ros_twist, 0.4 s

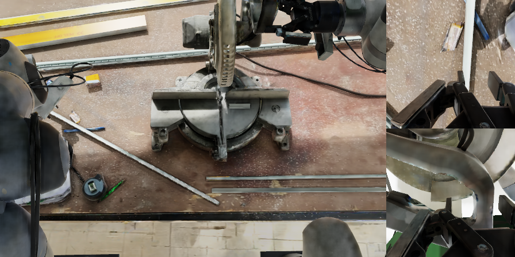R 588 -195 420, 1 100 0, -100 1 0, 65. L 515 446 73, 0 0 -100, -87 49 0, 38. Camera 29 -13 1097, 38 0 -93, -2 -100 0

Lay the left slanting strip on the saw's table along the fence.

right_twist: {linear: {x: 0.000, y: 0.000, z: 0.000}, angular: {x: 0.00, y: 0.00, z: 0.00}}
right_gripper: {position: 0.064}
left_twist: {linear: {x: 0.001, y: 0.000, z: -0.001}, angular: {x: 0.01, y: -0.01, z: 0.00}}
left_gripper: {position: 0.038}
